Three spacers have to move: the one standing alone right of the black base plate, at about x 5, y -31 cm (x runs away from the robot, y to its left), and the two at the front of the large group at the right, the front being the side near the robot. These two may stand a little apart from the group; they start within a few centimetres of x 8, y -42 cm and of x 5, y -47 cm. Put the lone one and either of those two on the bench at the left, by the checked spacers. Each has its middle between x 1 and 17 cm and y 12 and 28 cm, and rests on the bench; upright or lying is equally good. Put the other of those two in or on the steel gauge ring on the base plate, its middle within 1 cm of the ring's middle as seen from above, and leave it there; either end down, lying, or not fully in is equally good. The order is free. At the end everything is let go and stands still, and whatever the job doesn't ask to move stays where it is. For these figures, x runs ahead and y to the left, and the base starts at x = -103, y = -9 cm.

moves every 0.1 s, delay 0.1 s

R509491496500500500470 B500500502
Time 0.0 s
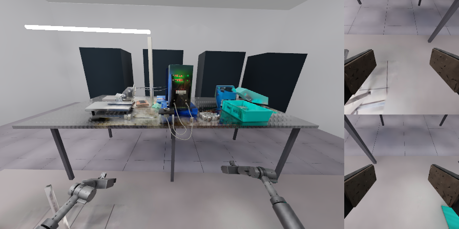C520 R606668420502567574600498498078e608632273 L395682405504568573600496499078e386634258 E500521

R516482493501501500470 L502503498
R527471489501502500489 L502504498
R534464484501502500500 L501503499
R539458483
R542456482501502500500
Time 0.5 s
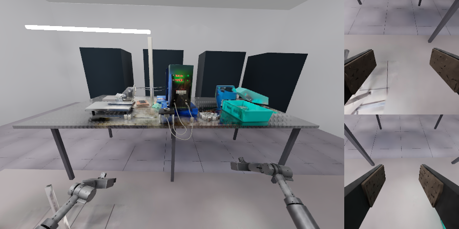C520 R619653414504565576600498496050e614631270 L395683405504568573600496499078e386634258 E500521

R543455482502502500500
R542456481502502500500
R543455481502502501500
R542454481502502500500
R542455481501502500500
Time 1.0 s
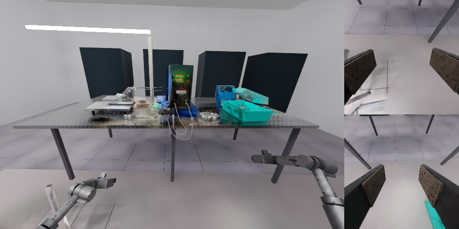C520 R643629404507563577600499492049e628628268 L395683405504568573600496499078e386634258 E500521

R542455482502502500500
R543455482502502500500
R542455481501502500500
R542454482502502500500
R542454482502502500500
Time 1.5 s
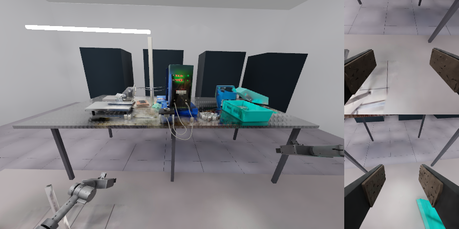C520 R669602392511560579599500487049e644620269 L395683405504568573600496499078e386634258 E500521

R542454481501502500500
R542454482502502500500
R539457484
R535461484501502500500
R527469488
